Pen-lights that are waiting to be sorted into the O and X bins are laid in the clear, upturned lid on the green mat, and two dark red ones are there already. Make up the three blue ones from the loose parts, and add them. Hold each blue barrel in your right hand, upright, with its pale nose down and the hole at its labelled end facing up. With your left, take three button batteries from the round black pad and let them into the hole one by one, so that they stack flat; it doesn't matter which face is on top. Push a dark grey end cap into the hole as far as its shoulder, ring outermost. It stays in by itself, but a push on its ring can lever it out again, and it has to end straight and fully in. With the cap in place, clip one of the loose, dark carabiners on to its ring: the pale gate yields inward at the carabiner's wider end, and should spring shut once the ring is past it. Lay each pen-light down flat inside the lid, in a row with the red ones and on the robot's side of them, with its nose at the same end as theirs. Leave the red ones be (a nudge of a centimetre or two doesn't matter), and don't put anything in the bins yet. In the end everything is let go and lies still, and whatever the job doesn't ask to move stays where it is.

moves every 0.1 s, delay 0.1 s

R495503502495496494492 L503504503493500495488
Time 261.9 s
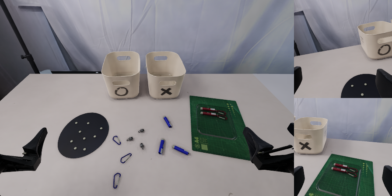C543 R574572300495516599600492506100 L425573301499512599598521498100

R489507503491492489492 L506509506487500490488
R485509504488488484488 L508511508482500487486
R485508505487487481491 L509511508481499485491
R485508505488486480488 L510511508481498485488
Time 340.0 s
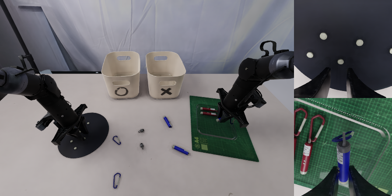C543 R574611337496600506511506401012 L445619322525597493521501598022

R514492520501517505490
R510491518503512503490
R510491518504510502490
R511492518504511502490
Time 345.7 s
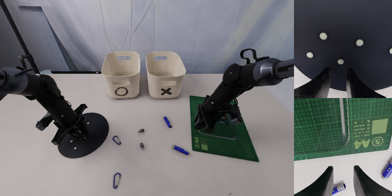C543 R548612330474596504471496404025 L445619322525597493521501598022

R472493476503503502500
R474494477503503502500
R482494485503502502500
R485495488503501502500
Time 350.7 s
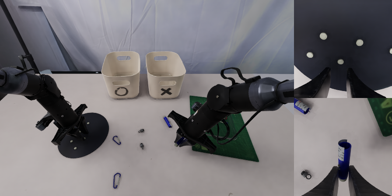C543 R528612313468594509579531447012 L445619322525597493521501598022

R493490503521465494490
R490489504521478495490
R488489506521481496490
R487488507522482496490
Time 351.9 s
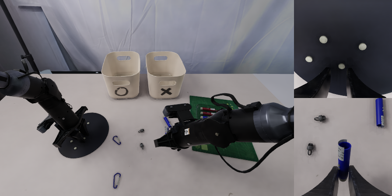C543 R518609314464585540590519540012 L445622321525597493520501598022

R478485506521480502490 L501507500
R477487506521480503490 L501505500499501500490
R476490504520479504490 L501505499499501500490
R475493503518478505490 L501505500499500500491
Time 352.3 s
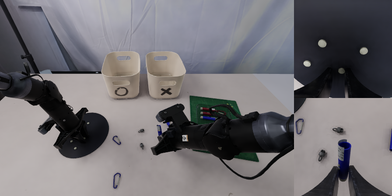C543 R513607315454575548579510561012 L444624321525597493521502598015

R473494502517478505490 L501505501500500500495
R471495502515478507490 L501505502500500500491
R473497504514479509490 L501505503500500500493
R473499503513478511490 L502491504501500500494
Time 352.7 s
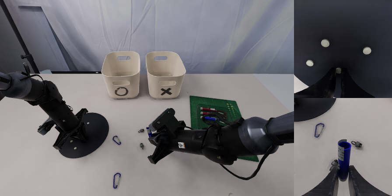C543 R504608315439565546561502579012 L444624320525596492521503598007

R472500502511478512490 L502476505501500500494
R473499502509480513490 L514469503500500500494
R474496503508482514490 L523465499
R478493504507485513490 L527470494
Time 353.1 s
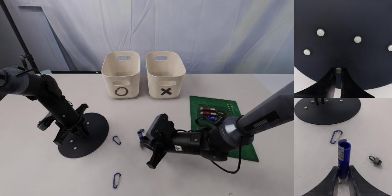C543 R496612315423554535541500591012 L447618322526596494520500598007

R480493505506486513490 L530473492
R481493505505487513490 L533475493
R482494504505487514490 L535475493
R487492504504491511490 L524482495
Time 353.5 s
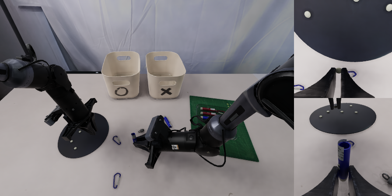C543 R490614315413543524527502596012 L458610320526596493521501598007

R492490504504495507490 L524482494
R496489505503498504490 L527480494
R497490505503499503490 L533476493
R498490505503499503490 L524481495
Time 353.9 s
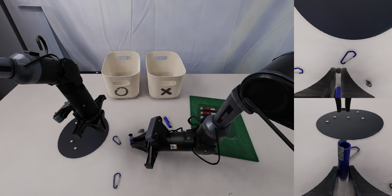C543 R488614314410538519522502598012 L468604319525596493521501598007

R498490505503499503490 L524482494
R498492504502500502490 L528481494
R498494503 L532479493
R499496502 L524483494
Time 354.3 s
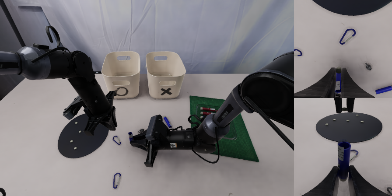C543 R488613315409536519521502598012 L478599318526596493521501598007

R499496501 L520490494
R500497501 L518495495
R500498501 L518498495
L515499496
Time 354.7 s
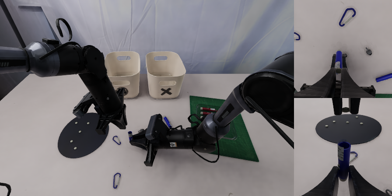C543 R488612316409536519521501598012 L486596316526596494521501598007

L511500497
L508502498
L506504499
L506505500
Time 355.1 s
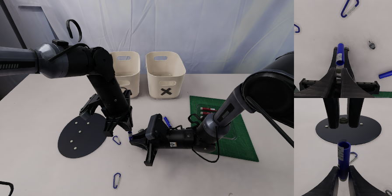C543 R488612316409536520521501598012 L490596314525596492521502598007

L505505501
L506505501
L504504502
L502502502
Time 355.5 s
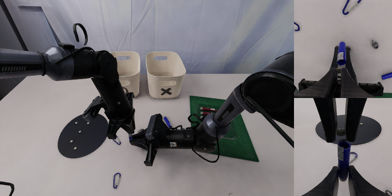C543 R488612316409536520521501598012 L492598313525597492521503598007

L500501502
hold
hold
hold
hold
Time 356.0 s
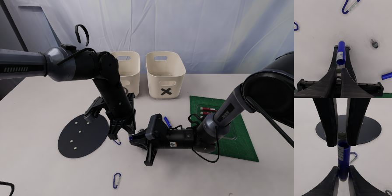C543 R488612316409536520521501598012 L492598313525597492521503598007

hold
hold
hold
hold
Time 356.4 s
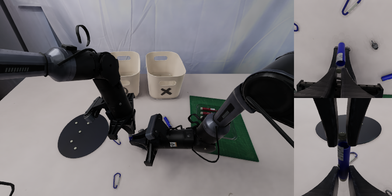C543 R488612316409536520521501598012 L492599314524597492521503598007

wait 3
L500503500
L499506500
L499506500
L498507499
L498508498
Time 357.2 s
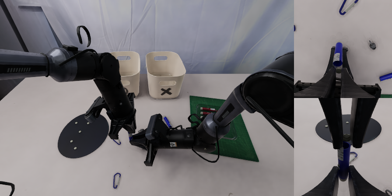C543 R488612316409536520521501598012 L492599315524597493520502598007

L498507497
L498505497
L498503497
L498503497
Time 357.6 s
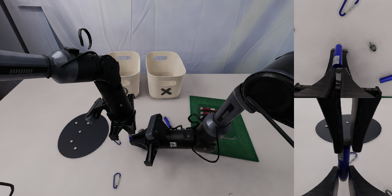C543 R488612316409536520521501598012 L492601315524597493520502598007

L498503497
L499502498
hold
hold
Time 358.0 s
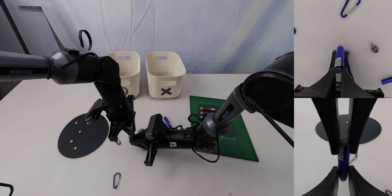C543 R488612316409536520521501598012 L491601314524597493521502598007

hold
L500500500500500500514
L500500500500500500507
hold
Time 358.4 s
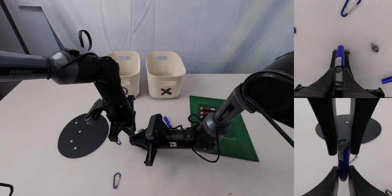C543 R488612316409536520521501598012 L492601314524597493521502598013

hold
hold
hold
hold
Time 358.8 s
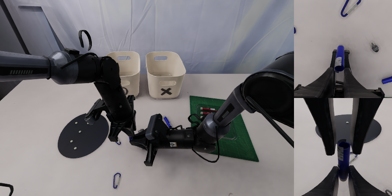C543 R488612316409536520521501598012 L492601314524597493521502598014

L491494502501500500500
L482489504502501500500
L469490505503501499500
L461494506504502499500
L459499504504502500500
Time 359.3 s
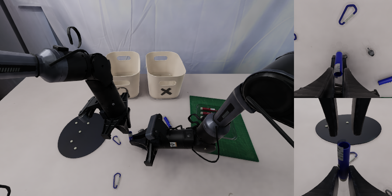C543 R488612316409536520521501598012 L485600315525597495521500598014

L461505501502502500505
L461509499501502500505
L461512498501502500500
L472508499
